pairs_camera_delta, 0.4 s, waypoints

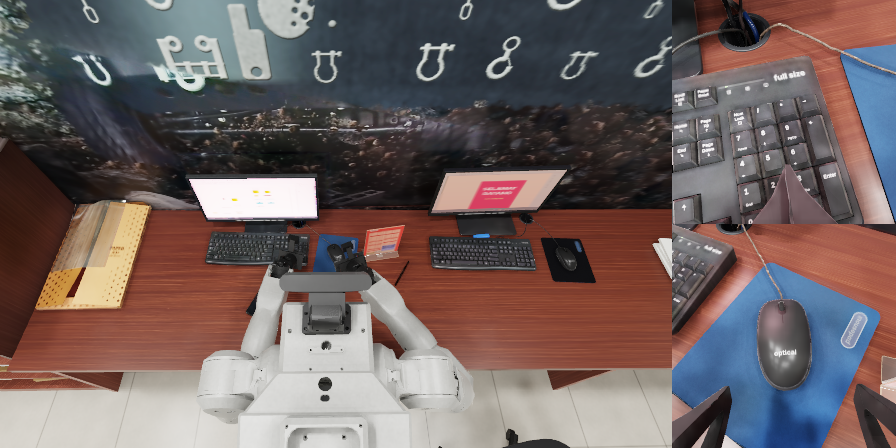R 39 147 1510, -31 -23 92, 91 -34 22, 80. L -170 125 1577, 18 -24 95, 97 21 -13, 0. Camera 1436, 0 -54 -84

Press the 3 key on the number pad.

R: position x=+0 y=+0 z=+0 grip=+1 | L: position x=+9 y=+5 z=-1 rotation rx=+0.4 ry=-0.2 rz=-0.2
